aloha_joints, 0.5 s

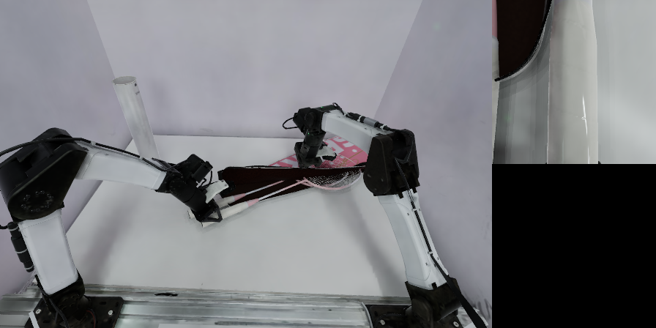R joints 23 141 130 -70 2 102, 478 -199 73, 17 4 -98, 97 19 18, 2. L joints -42 105 60 -19 18 11, 275 98 40, 11 -49 -86, -85 -50 18, 24. Camera -177 1 658, 75 1 -66, 3 -100 1
[-0.728, 1.838, 1.044, -0.332, 0.308, 0.197, 0.25, 0.404, 2.457, 2.270, -1.217, 0.038, 1.776, 0.02]

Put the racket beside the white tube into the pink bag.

[-0.720, 1.896, 1.094, -0.315, 0.251, 0.149, 0.00, 0.408, 2.475, 2.302, -1.253, 0.029, 1.767, 0.00]
